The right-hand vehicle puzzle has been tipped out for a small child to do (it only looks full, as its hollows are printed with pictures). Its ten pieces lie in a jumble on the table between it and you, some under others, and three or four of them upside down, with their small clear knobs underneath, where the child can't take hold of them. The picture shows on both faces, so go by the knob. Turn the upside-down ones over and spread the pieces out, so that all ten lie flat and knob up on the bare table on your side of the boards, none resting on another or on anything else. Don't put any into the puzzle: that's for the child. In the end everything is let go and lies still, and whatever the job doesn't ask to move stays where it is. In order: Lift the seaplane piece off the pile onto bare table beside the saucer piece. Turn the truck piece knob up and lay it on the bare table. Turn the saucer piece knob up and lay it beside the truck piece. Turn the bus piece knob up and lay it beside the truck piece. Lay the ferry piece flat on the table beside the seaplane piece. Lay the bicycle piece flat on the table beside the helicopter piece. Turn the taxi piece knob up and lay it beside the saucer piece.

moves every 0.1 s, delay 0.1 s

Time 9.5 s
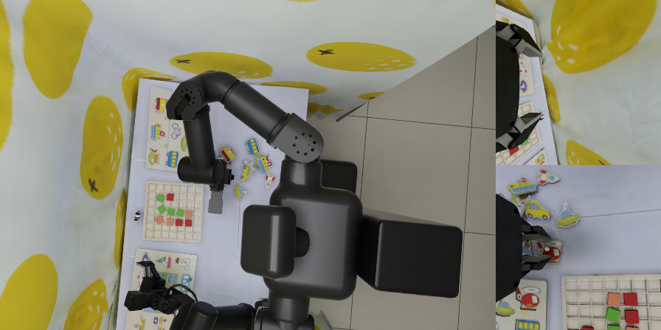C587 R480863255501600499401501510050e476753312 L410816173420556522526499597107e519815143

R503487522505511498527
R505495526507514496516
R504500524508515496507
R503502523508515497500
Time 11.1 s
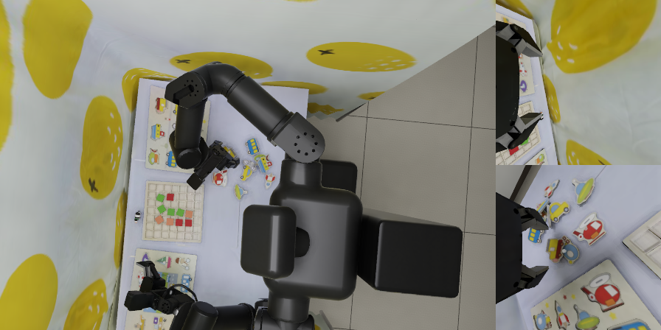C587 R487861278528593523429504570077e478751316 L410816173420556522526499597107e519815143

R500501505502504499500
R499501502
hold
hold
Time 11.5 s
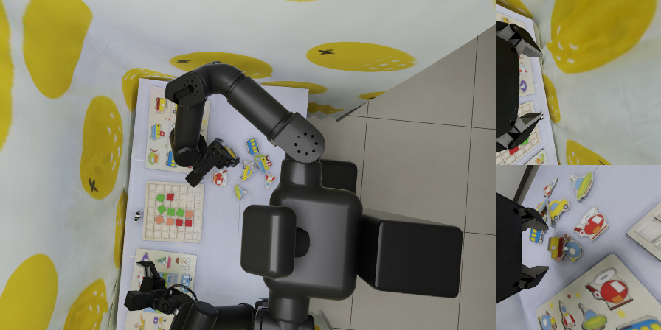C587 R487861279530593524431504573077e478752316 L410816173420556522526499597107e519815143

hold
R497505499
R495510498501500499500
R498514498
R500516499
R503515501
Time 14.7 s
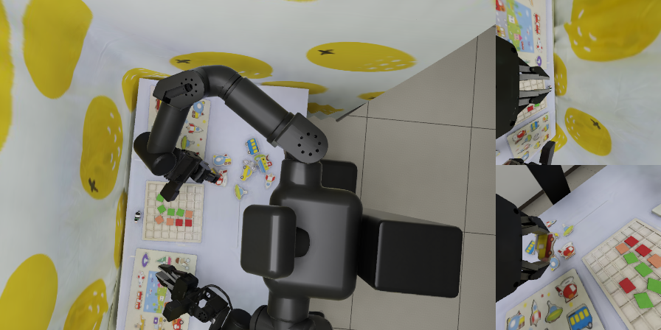C587 R473842257541591491431537562058e475743312 L436815180420541544534469589021e556807135

R495489479492499498490 L518504503505501499500e522481484
R497486472489499497490e496496493 L522502506507502500500
R494483466488499497490e495494492 L526504506509502500500
R496489480493499499490 L517503504506501499500e518482489
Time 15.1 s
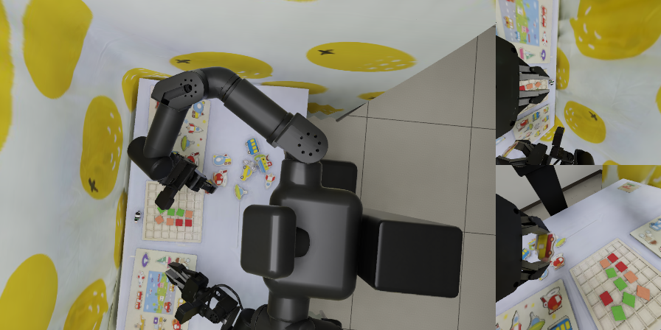C587 R471836245545586477432550554058e473742310 L445814182421534551536460584021e568799131

R495489479492499499490 L516504503506501499500e515481486
R496485472488499497490 L520502506508503501500
R496484469487499497490 L524505506508502499500
R496485469486499497490 L523505506509501499500
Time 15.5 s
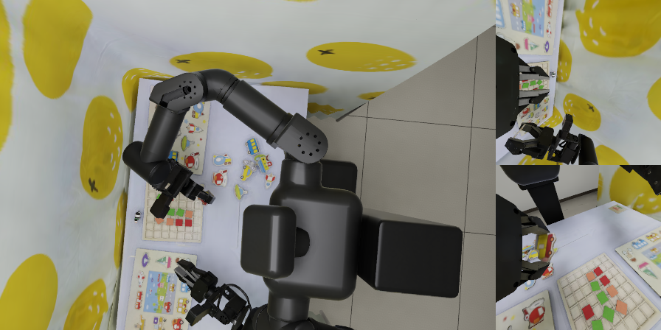C587 R470830235548581466433559545058e472742309 L452814184422528556538451579021e576791129

R496484467485498496490 L524503507511502500500e517478494
R497487474488499497490 L519504505509502500500e511480489
R497487473487499497490 L521505506509503500500
R497484469484498496490 L522502507512503500500
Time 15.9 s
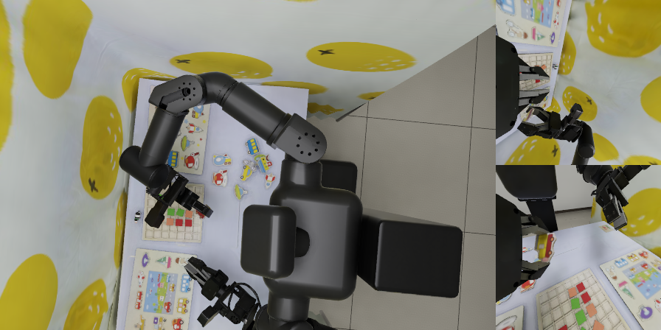C587 R469825225553571454435569533058e472744307 L458814186423519561542443571021e581785129

R498490479489499497490 L516504504508501499500
R498491481488499497490 L514503504508501500500e504490494
R498487475483499495490 L518500507512502501500e503490493
R498486473481499495490 L521503508513504500500
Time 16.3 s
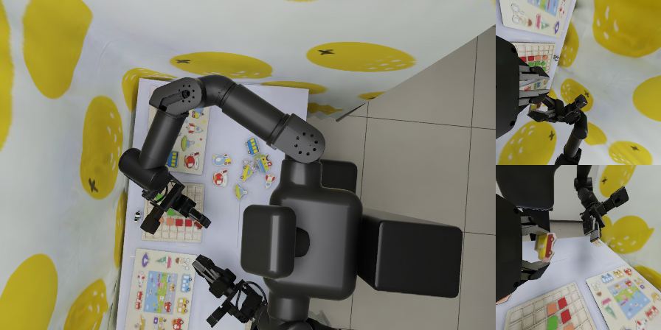C587 R468819214558555440440579513058e471749306 L466814189425507566545433559021e584781129

R499489477483498495490 L517503507512503500500
R499494486489499497490 L509503504508501500500
R499495488489499497490 L508502504508501500500
R499493488487499496490 L508499504509502500500e496501494
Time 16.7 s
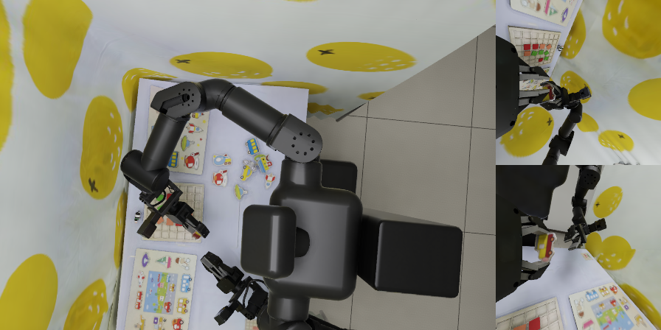C587 R468815207562540433443582497058e472753305 L471814191427498568547426548021e585780129

R499495488489499497490 L507500504508502500500e495501492
R499496490489499497490 L506500505508502501500
R499496491489499497490 L504500505509502501500
R499498493489500497490 L503500504508501501500
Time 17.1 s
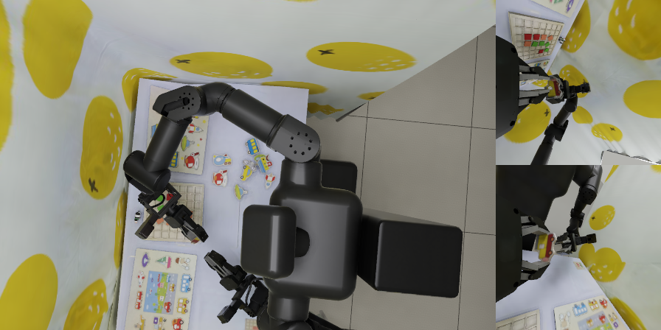C587 R468813203565526428447583482058e472758303 L474814193429488569549421537021e584781128

R499498494492500497490 L502500503506501501500
R499498494494499498490 L501500504505501500500e494504495
R499496493493499499490 L499499505505501500500e493505494
R499498495495500499490 L500500505503501500500
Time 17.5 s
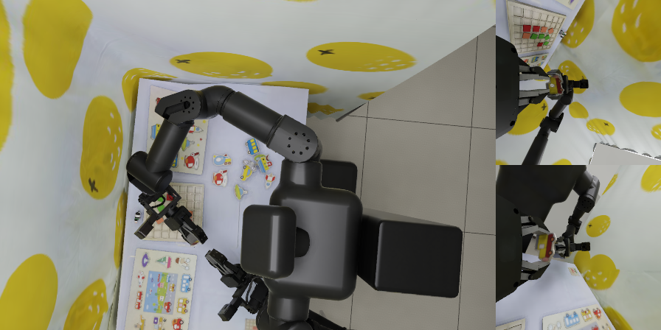C587 R468811201566515427450582472058e472762302 L474813194430482569551419530021e583783129

R500500498 L500500502
hold
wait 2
L495497502
L489494505
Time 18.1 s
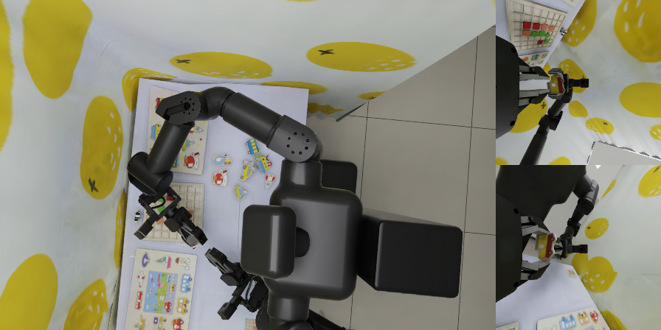C587 R467811200566512426451582470058e473764301 L474813195430481569550418528021e582784128

L487492506
L489493506
L493495505
L494496505499501500500
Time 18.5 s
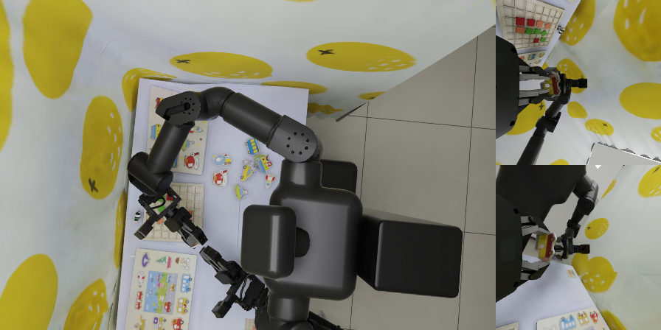C587 R468811200566512426451582470058e473764301 L470811197430481569551419528021e580786128

L494496504
L494496504
L496498503
L497498504
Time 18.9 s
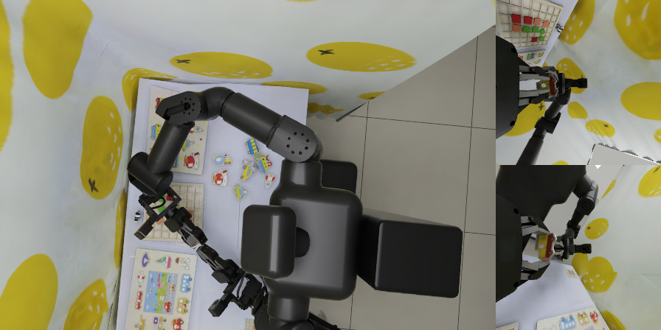C587 R468811200566512426451582470058e473764301 L467810198431481570551419529021e578788128

L496498505
L496497504
L498498502500500500479
L499499501500500500479
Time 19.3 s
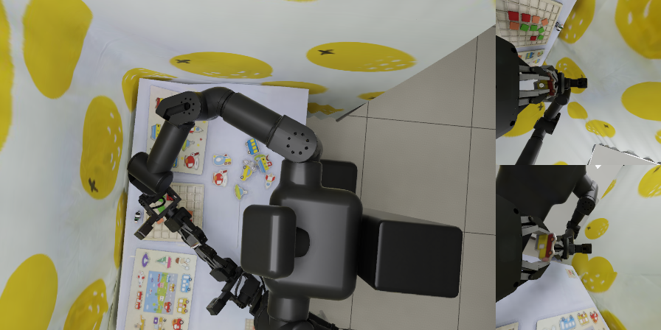C587 R468811200566512426451582470058e473764301 L466810199431481570551419529016e577789128

L500499501500500500489
L500500501500500500495
L500500501500500500495
L500499501500500500495
L500499501
L500500500
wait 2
R500500500500500500519
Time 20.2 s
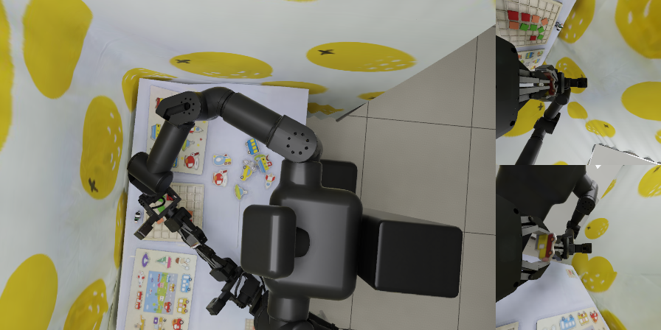C587 R467811200566512426451582470058e473764301 L466810199431481570551419528007e577789128

R500500500500500500519
R500500500500500500515
R500500500500500500505
hold
